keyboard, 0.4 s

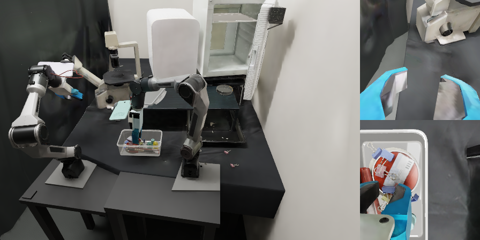R -202 727 852, -18 98 7, 4 -7 100, 28. L -531 583 1002, 0 69 72, 100 -3 3, 40. Camera 786, 1 58 81, 100 -1 0

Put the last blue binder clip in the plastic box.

R> f1
